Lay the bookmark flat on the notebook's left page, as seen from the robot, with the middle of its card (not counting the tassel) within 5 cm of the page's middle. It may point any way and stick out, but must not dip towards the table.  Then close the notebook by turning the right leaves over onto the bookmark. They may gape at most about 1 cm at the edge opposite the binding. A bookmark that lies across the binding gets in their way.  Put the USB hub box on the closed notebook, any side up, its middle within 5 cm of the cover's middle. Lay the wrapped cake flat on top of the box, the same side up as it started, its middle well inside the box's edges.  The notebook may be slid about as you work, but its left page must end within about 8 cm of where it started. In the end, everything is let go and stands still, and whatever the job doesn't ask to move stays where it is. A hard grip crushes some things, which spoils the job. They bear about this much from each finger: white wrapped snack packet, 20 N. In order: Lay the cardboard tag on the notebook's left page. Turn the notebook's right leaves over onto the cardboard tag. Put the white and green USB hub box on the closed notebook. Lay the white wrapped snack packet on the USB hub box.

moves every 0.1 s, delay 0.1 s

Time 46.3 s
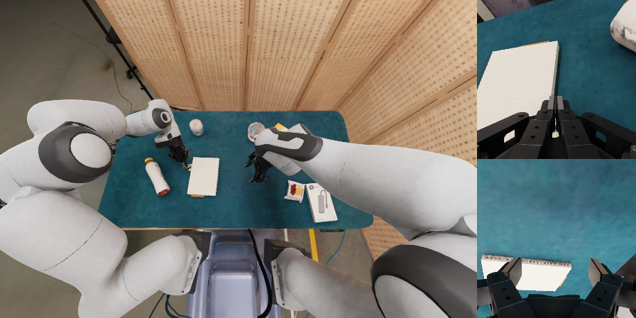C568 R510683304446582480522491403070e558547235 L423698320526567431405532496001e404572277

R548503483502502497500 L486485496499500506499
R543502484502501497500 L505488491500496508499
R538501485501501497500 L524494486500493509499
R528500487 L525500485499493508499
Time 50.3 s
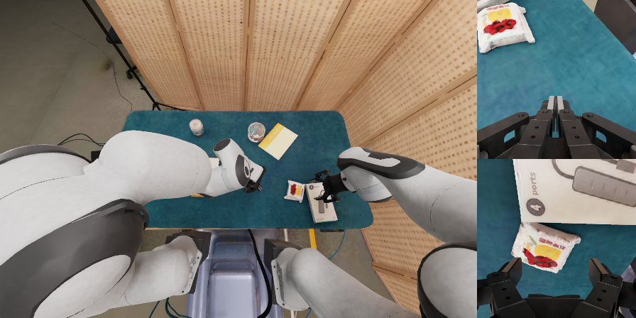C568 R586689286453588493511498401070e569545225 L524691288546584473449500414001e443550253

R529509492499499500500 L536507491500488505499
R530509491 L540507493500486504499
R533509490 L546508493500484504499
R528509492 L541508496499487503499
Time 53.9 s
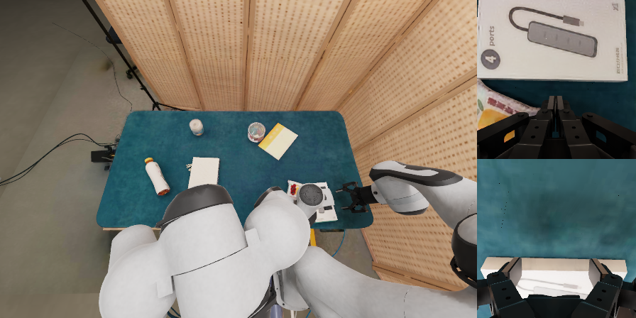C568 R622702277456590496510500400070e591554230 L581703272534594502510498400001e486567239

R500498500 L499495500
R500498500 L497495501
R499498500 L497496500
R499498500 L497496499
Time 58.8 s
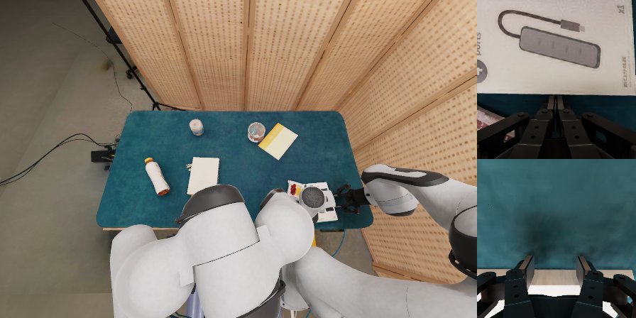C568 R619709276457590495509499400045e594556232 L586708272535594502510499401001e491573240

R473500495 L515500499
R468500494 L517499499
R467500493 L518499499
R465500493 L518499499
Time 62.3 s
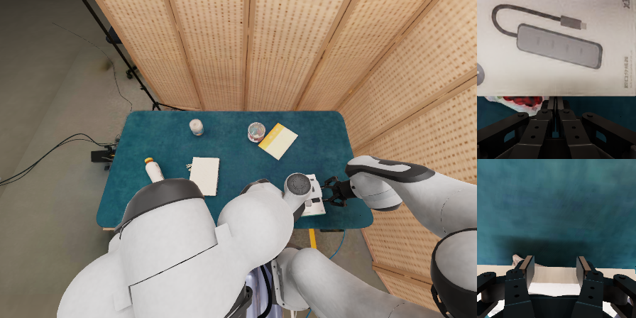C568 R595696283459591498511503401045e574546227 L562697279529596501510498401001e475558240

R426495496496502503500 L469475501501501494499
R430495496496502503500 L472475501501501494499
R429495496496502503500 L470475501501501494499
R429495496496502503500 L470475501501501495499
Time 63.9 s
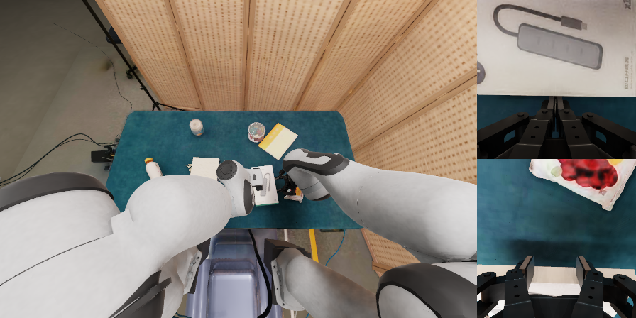C568 R541695295458591499510503401045e556545228 L508696291529596502510499401001e452547240

R436496499496501502500 L475480501499501494499
R434496501496501503500 L474480503500501494499
R432497503496501504500 L472481504500501494499
R435499503496501504500 L475481504500501494499
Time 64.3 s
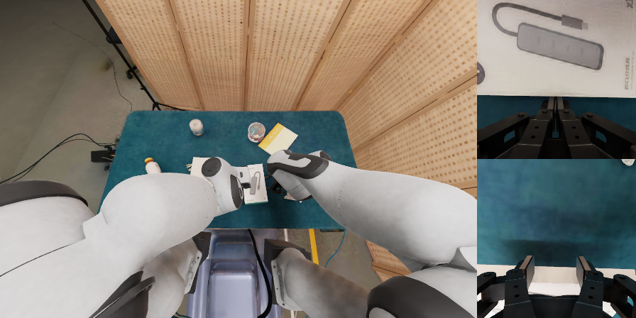C568 R528694297460591499509503400045e553545229 L495696293528596502510499400001e448546238

R433501504496500504500 L474481504500501493499
R432502504496500504500 L473482504500501493499
R434503503496500505500 L476482504500501493499
R432503503496501505500 L475482504500500493499
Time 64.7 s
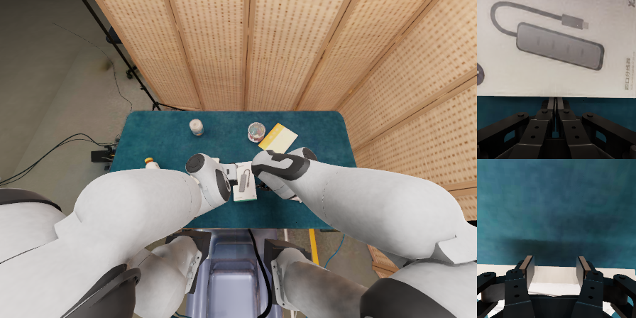C568 R515693300460592499509503400045e551546231 L482696297529596502510499400001e444545237

R431502504495501504500 L474482504500501493499
R433502503495501504500 L477482504500501494499
R431501503496500504500 L476482503499502494499
R430501504496499503500 L476482503499503494499
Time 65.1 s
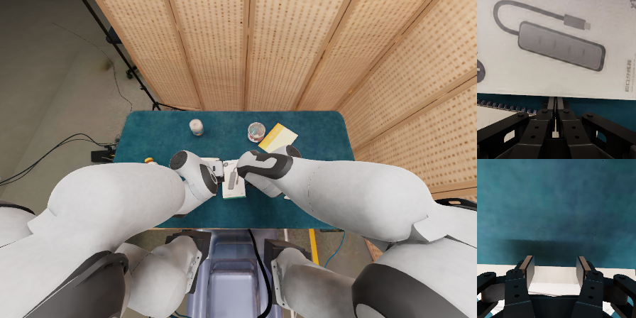C568 R502693303459591500508503400045e550548237 L469696300528596503512499401001e440544237

R434501503496499503500 L479482502499503493499
R432501503496499503500 L478483502500503493499
R431502503496499503500 L477483502500503493499
R435502503496499503500 L481484501500503493499
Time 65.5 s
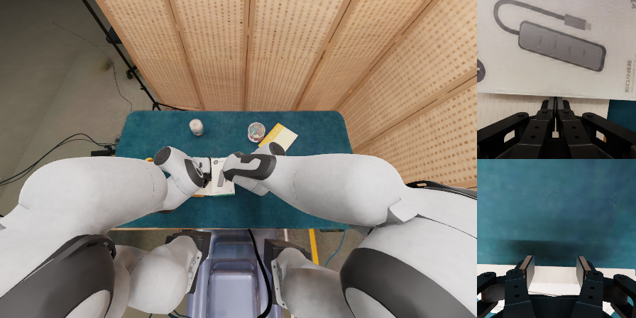C568 R488693306459591500508503400045e548550242 L456696303528596502511499401001e436544237

R434503503496499503500 L480485502500503493499
R433503504496499503500 L480486503500503493499
R442503503496499503500 L490486503500503493499
R445504504496500502500 L494488504499503493499
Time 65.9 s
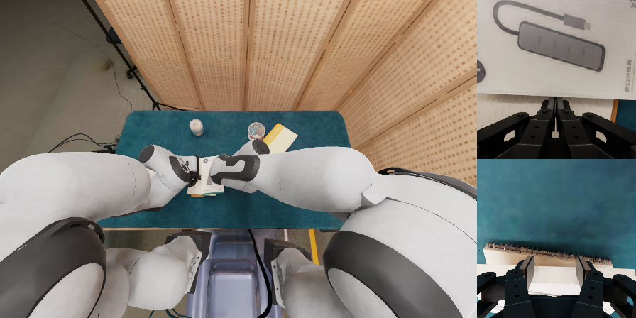C568 R475694308458591499508502400045e545554247 L442696305528596503512500401001e433544238

R449506504497500502500 L498491504499503493499
R457505502497500502500 L506492502499503493499
R457505500497500502500 L507496501498503493499
R459505499497500502500 L509499500497504493499
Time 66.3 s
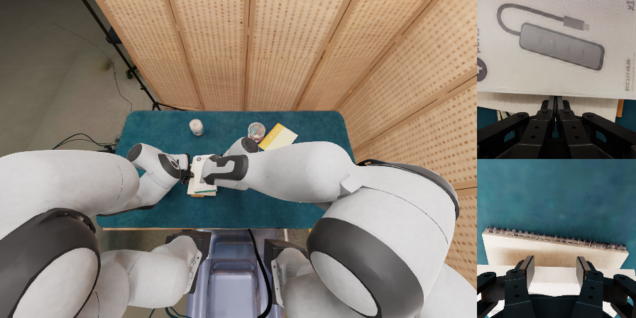C568 R468696310458591498508502400045e541557251 L435695307528596505512501401001e431544238

R459504499498500502500 L509501500497504493499
R463502499498500502500 L513501499497504493499
R464501498498499502500 L515501498497504494499
R466500498498499502500 L516501498497503494499
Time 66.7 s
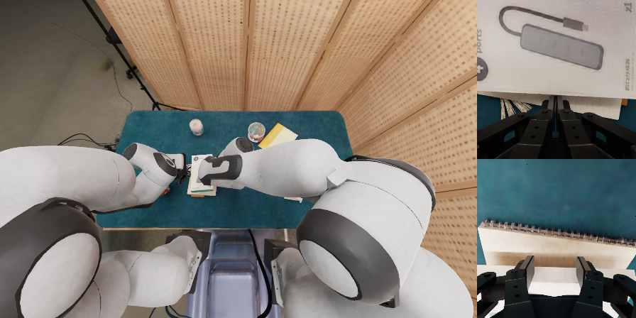C568 R464698311458591498508501400045e539559254 L431697308528596505512501401001e430544240

R466500498498499502500 L516500498497503493499
R465500498498500503500 L516501498497503493499
R465500498498500503500 L515501498498504493499
R466500498 L515501498498504493499
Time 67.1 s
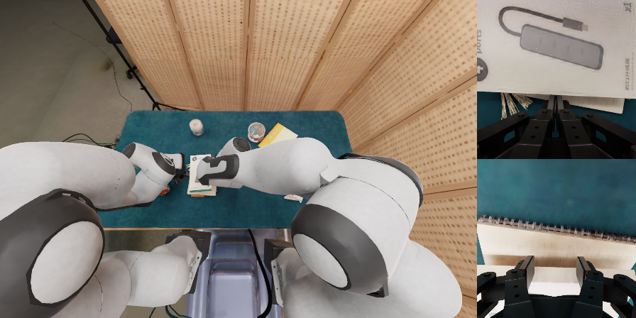C568 R462700311458591497509501400045e538561256 L429698308528596504512501401001e430545242

R469498497 L518499498498503493499
R471496497 L521498497497503493499
R474495497 L523497497498502493499
R475494497 L524496497498503493499
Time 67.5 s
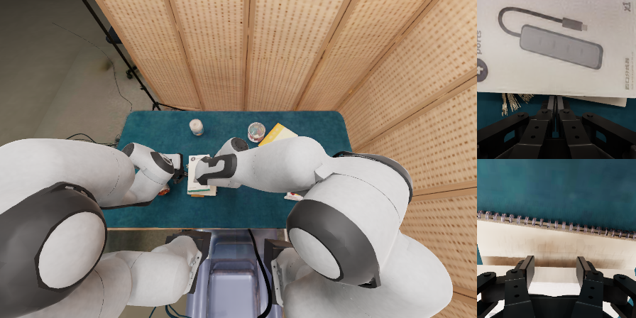C568 R460701312458590497508501400045e537562257 L427699309528596504511501401001e429545244

R475494496 L524496496498503493499
R475494496 L524496496498503493499
R475494496 L524496496498503493499
R475494496 L524496496498502493499
R475494496 L524496496498502493499
R475494496 L524496496498502493499
R475494496 L524496496498502493499
R475494496 L524496496498502493499
R476497496 L526500496498502493499
R478501496 L527503496498502493499
R479504496 L529506496498502493499
R481505497 L530508497498502493499
R482505498 L531509498498502493499
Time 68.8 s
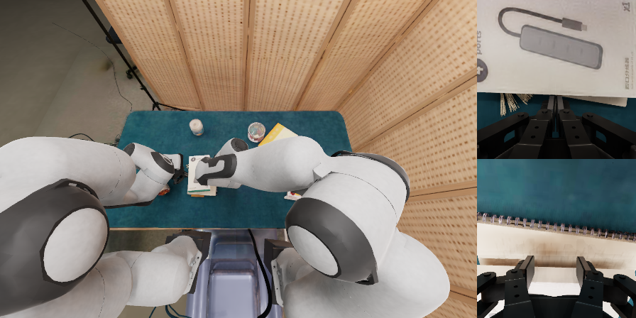C568 R460702311458591497508500400045e537563258 L427701308528596503511500401001e429546246

R483504499 L532509498498502493499
R482502499 L531507498499501493499
R480500500 L530506498499501494499
R483499500 L518503499499501494499
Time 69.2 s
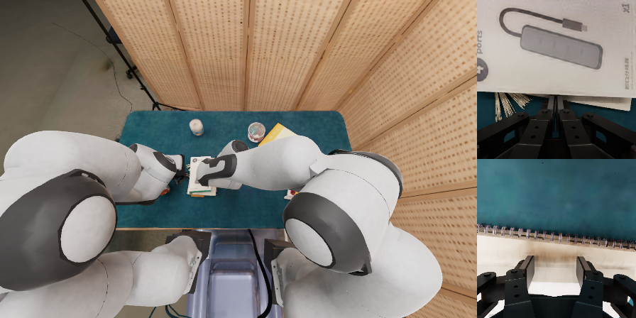C568 R461705311458591497507499400045e537564259 L428703308529596502510499401001e430547249

R487498501500498502500 L507501500499501494499
R493498501500498502500 L495499500500501494499
R500498501500498502500 L484498500500501494499
R506493501 L480493499500501495499
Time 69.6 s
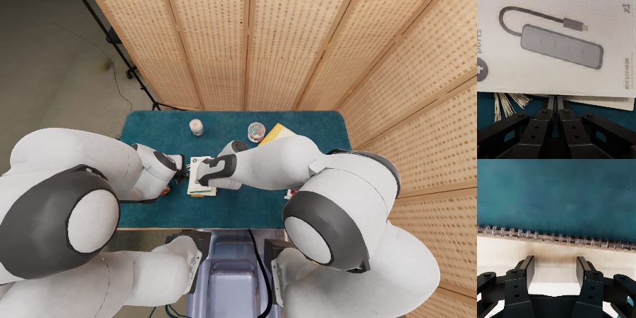C568 R461706311458591496507499400045e537565260 L427704309530595502510499401001e429548250

R512489502 L480490497500501496499
R514477501 L486478495499501496499
R515466499 L492467494499501496499
R525462492497499500500 L514465493500501496499
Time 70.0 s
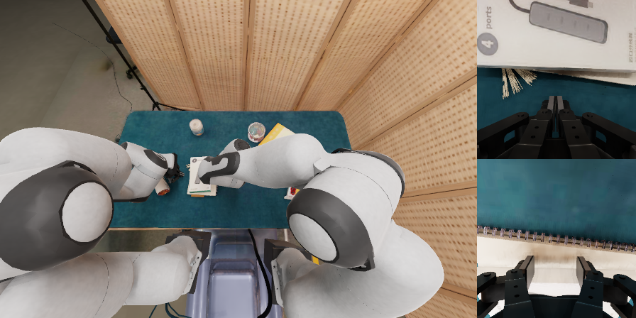C568 R462703313456590497507500400045e540563259 L419702310530595500509498400001e427547249

R537462486496500499500 L534465491501502496499
R547465481495501498500 L550470486501503496499
R553473478493502498500 L559478480500504498499
R555478477493503498500 L562484477500505498499
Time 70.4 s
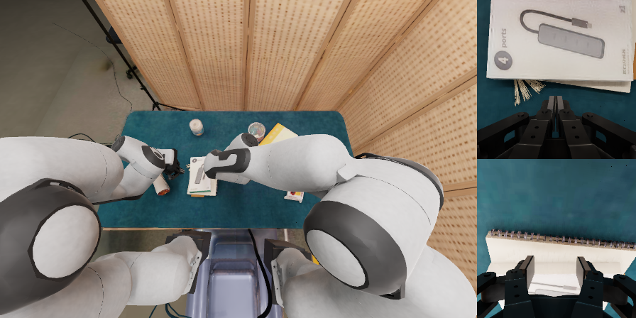C568 R472696312457590493506496400045e544558253 L427695311531595501507499400001e428545242

R554482477492503498500 L559488477500505499499
R553486477492503498500 L555490479501504500499
R552488477492503498500 L554492480501503500499
R552490478493503498500 L554493481501503500499
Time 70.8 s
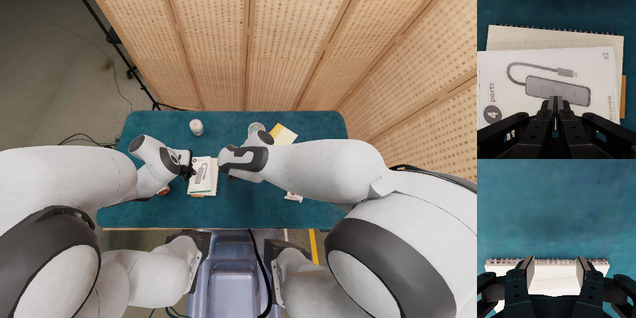C568 R486694308458590487503487401045e548553247 L443693309530595498501498400001e432544238

R552490479493503498500 L554493481501502499499
R551490479493503498500 L553494481501502499499
R551490479493503498500 L552494481501502499499
R552490479493503498500 L551494480501502499499
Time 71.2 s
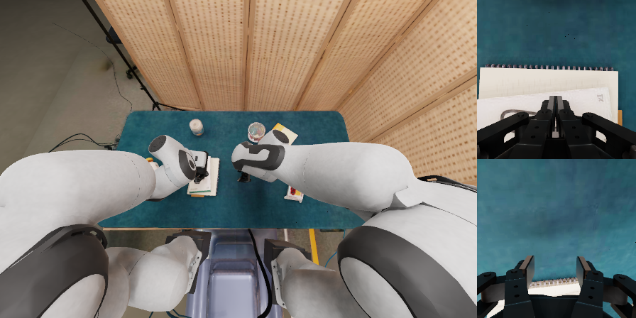C568 R500694305459589482499480402045e551551243 L459693307528596497496498400001e436544237

R552490479493502498500 L551495481501502499499
R553491478493502498500 L550496482
R553491478493502497500 L550496483501501499499
R553491478493502497500 L550497485500501499499
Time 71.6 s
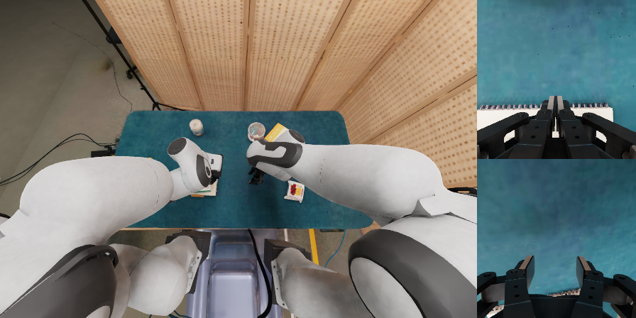C568 R514693302458588478495473404045e554549240 L474692304527596497492500400001e439544236

R553491478493501497500 L550498487500502499499
R552491478493501497500 L550500489500502500499
R552491478493501497500 L549502489500502500499
R551491478493502497500 L549504489499502501499
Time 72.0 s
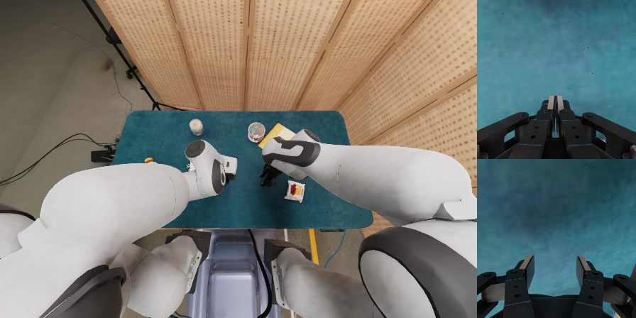C568 R528693298459587473492467406045e558548238 L489690302527596498489501401001e442544235

R551491477493502497500 L548506490499503501499
R550491477493502498500 L547506491499503502499
R550490477493502498500 L547506491499504502499
R549490478492502498500 L547506491499504502499
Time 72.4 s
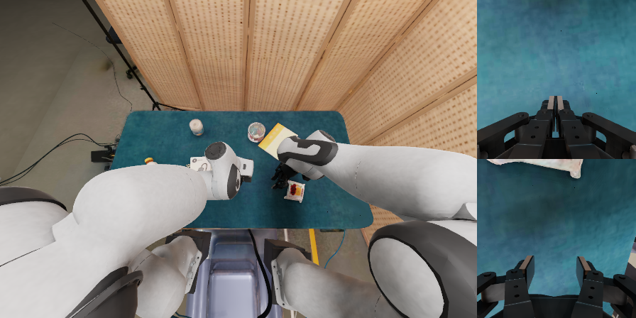C568 R542694294460586468488461409045e561548238 L504690299526597497485501401001e447545238

R549490479492502498500 L547506491499504502499
R548489481492502498500 L547506491499503502499
R548490484492502498500 L547506491499503502499
R547490485492502498500 L547506492499503502499
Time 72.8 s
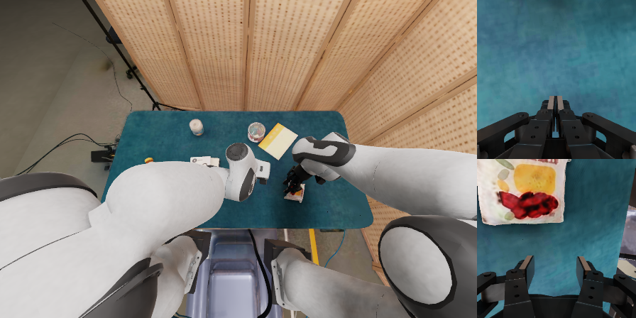C568 R557693289460584463485455412045e565548237 L519690298524597496481501402001e451548242

R547492486492503498500 L547506492499504502499
R547497486491503498500 L547508492499504502499
R545501487490503498500 L544511493499504502499
R540505488490503499500 L538512494499504503499
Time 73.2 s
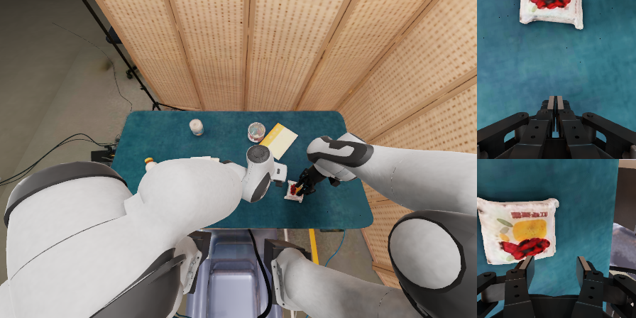C568 R570692286461583460482450415045e568549237 L534691295523597496477502403001e457551246

R531505491491503499500 L528512496499503503499
R525508493492503499500 L520514497499502503499
R520509494493502499500 L514514497499502503499
R517508494493502499500 L510514498499502503499
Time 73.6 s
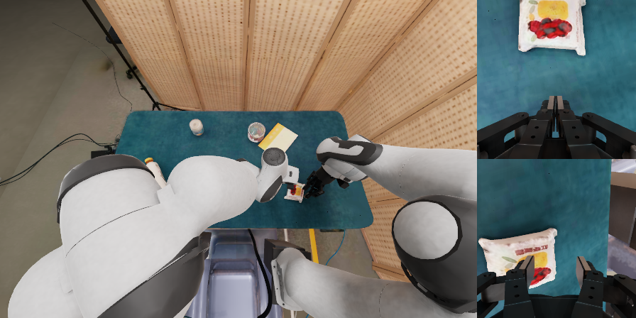C568 R578695284461581457480447418045e572551240 L543694294522597495474502403001e463554249

R515507494493502499500 L508512498499501503499
R513505495494502499500 L506510498
R513503495494502499500 L505509498
R512502495495502499500 L505508498500501502499
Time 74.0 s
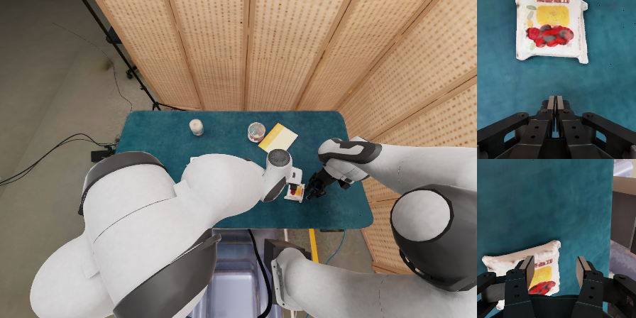C568 R581698283460580455479444420045e575553243 L547697294522597495473501404001e466557251

R512502495495502499500 L504507498
R512502495495501499500 L504507499
R510500495495501499500 L502506499
R508499496496501499500 L500504500
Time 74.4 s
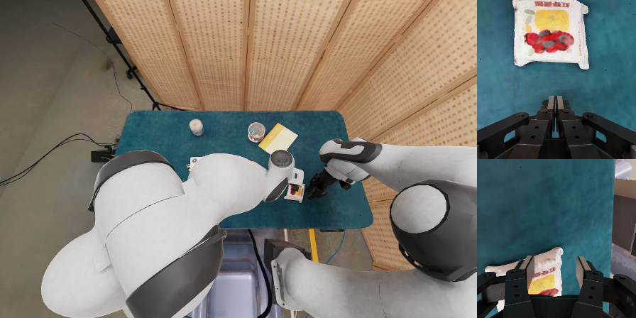C568 R583700283460580454478443420045e576554245 L549699293521598494472500404001e467558252

R506497496496501499500 L499503500
R505496496496501499500 L498502500
R505496496496501499500 L497501500
R505496496496501499500 L497501500
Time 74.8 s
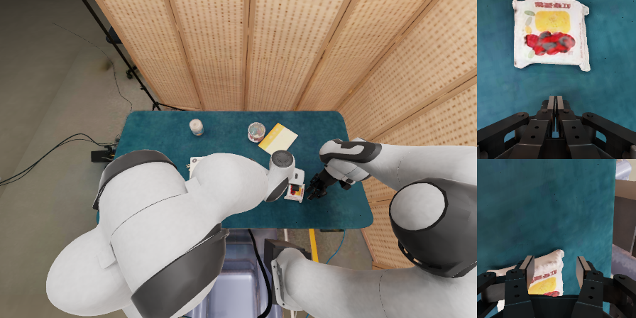C568 R583700282460579454478443421045e576555245 L549699294521598494472500404001e468559252

R505497498497501499500 L498501499
R503498499 L498500499
L499499499
L498499499
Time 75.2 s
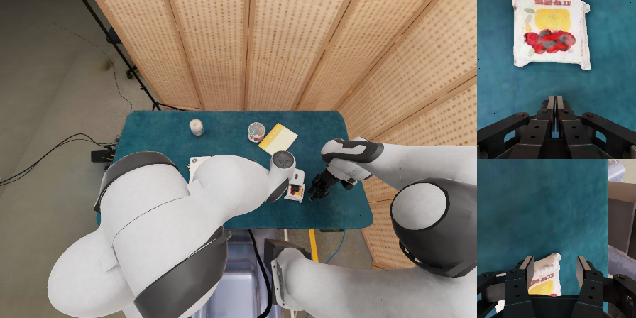C568 R585699282460578452477441423045e577555245 L549700294520598495472501404001e469559252

R498500500 L498499500
R498500500 L498499500
hold
hold
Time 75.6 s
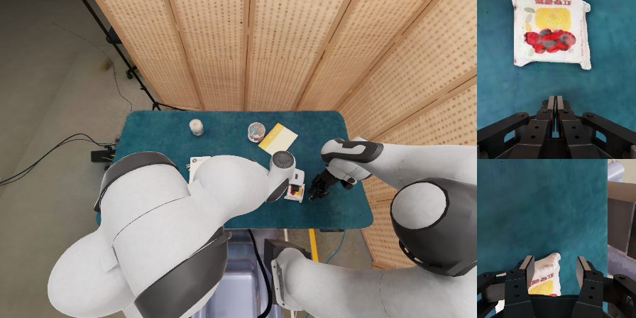C568 R585699282460578452477441423045e577555245 L549700294520598495472501404001e469559252

L499499499
L499499499
L499499499
L499499499
L499499499
L499499499
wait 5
R505506501501499500460 L505505500499501500540
R509511502501499500460 L510511500499501500540
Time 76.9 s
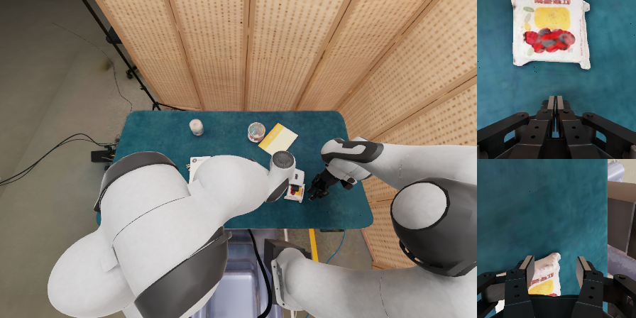C568 R585699282461578452477441423043e577555245 L548700293520598495472500404002e469559252

R510513503501499500460 L513513500499501500540
R507517504501500500472 L516517500499501500530
R504519505501500500488 L517520500499500500518
R502519505 L517521500499500500505
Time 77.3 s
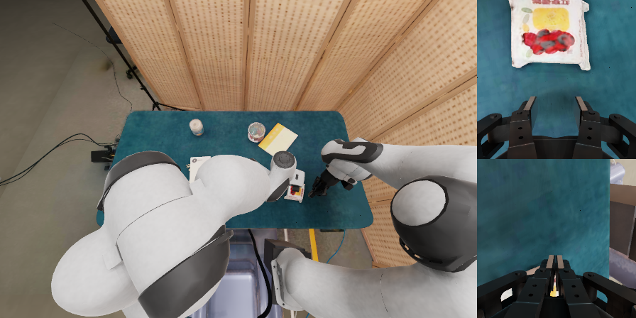C568 R586701282461578452477441423001e578556246 L550701293519598494471500404044e470560252

R501516504 L516519500
R500514505 L514518501
R499513505 L513517502
R499512506 L512517502
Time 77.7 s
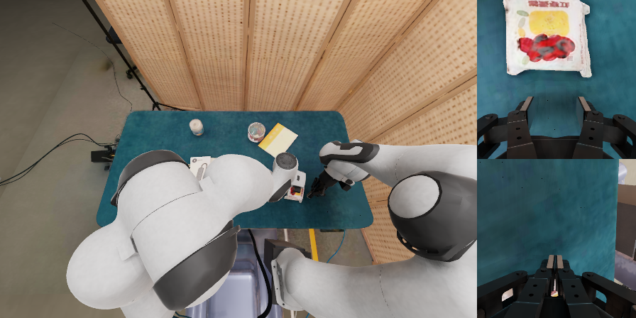C568 R586705281461578451477440423001e580558248 L551705292519598493471498404045e472562254

R499512506 L511516503
R499512506 L511516503
R499510506 L511513503
R500508505 L510511504
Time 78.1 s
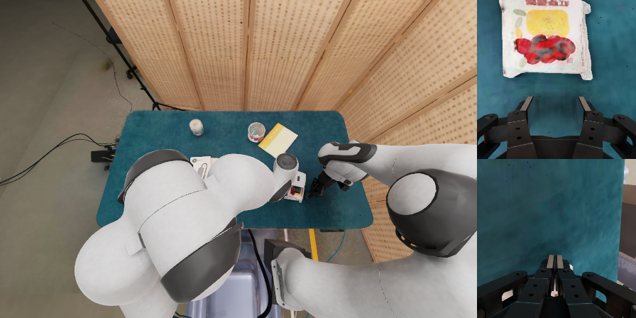C568 R585706282461578451477440423001e580559249 L552707292518598492471497404045e473564255

R500506505 L510510504
R500505505 L509509504
R500505505 L509509504
R500505505 L509509504
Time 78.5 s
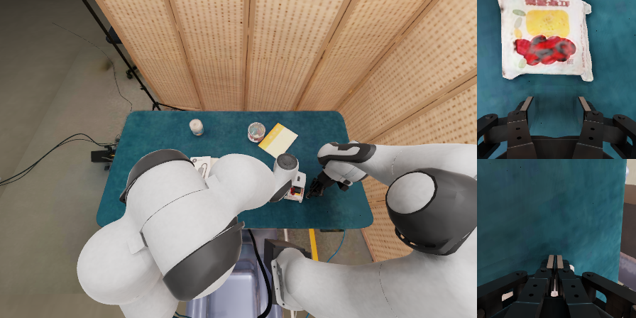C568 R586707282461578451477441423001e580559250 L553707292518598492471498404045e474564255

R500505505 L508509503
R499504504 L505507503
R500502502 L503504503
L500500502
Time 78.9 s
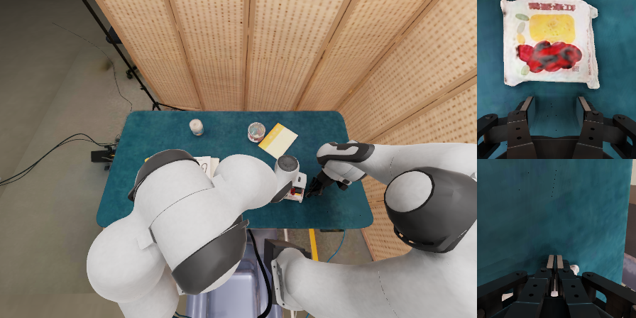C568 R585708283461579452477441422001e580560251 L555710293519598493471499404045e476566256

L499498501
hold
L498499500
L499499499
R500500500 L500501499
R497501501 L502503498
R494501501 L505503497
R492501502 L508503496
R489501503 L511503496
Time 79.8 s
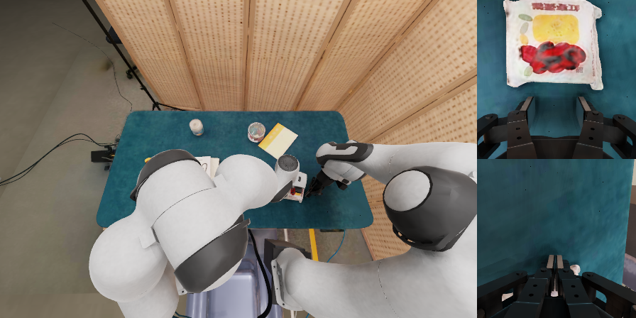C568 R585708283462579452477441422001e580560251 L555710293519598494471499404045e476567256

R486501503 L512502496
R485501504 L512502496
R483501504 L511502496
R484501503 L510502497
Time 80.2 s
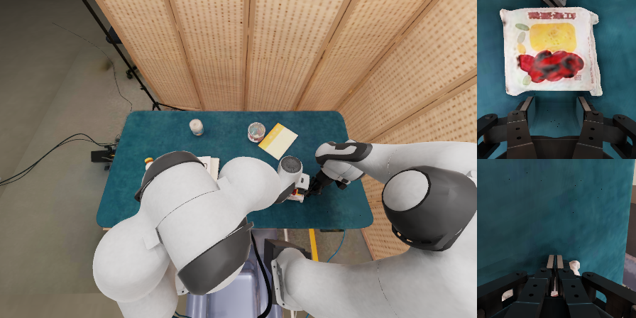C568 R585708284462579451478441422001e580560251 L558710292519598494471500404045e477567255

R484501502 L510502497
R484497502 L510498497
R485494502 L509494497
R485486502 L509484497
